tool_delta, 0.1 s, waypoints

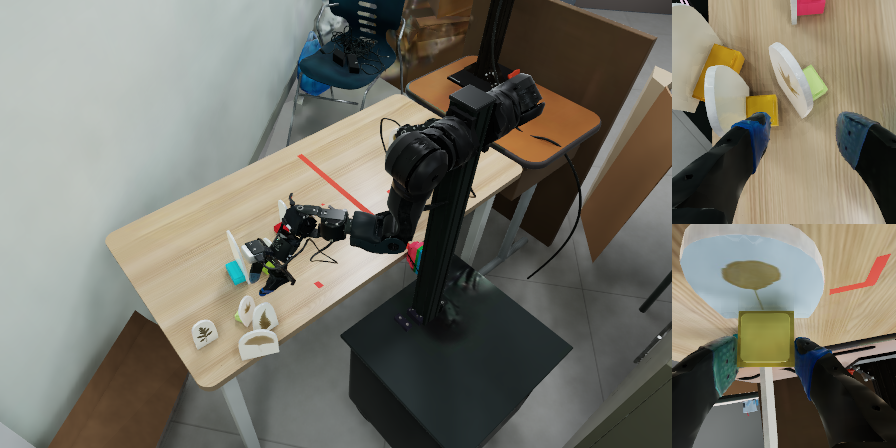R 294 991 1178, 45 79 41, -50 -15 85, 31. L -187 947 665, -54 73 -43, -57 6 82, 42. Camera 1048, 0 74 68, 100 0 0

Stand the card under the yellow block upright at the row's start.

R502503494495512513489 L500500500500500500499
